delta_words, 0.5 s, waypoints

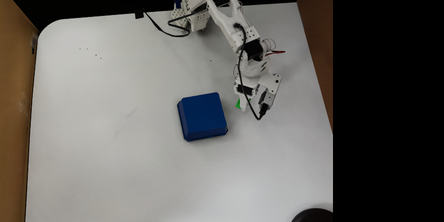R 184 674 269, 14 95 -29, 48 19 85, 25. Camera 749, -1 94 35, 100 1 0

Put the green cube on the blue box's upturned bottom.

R left 95 up 7 near 15 tipaway 2 cw 18 close 17
